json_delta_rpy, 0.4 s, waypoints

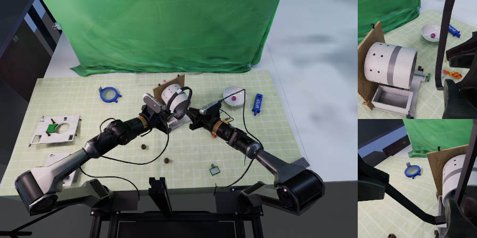R 301 -54 223, 64 72 -25, 66 -69 -29, 13. L 261 27 264, 58 -64 -50, -73 -69 3, 11. Camera -136 -10 934, 49 0 -87, 1 -100 0

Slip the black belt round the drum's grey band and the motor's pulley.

{"right": {"position": {"x": -10.6, "y": -14.3, "z": -2.5}, "rotation": {"roll": -0.4, "pitch": 1.4, "yaw": -0.6}}, "left": {"rotation": {"roll": 0.1, "pitch": -0.1, "yaw": -0.1}, "grip": 0.00}}
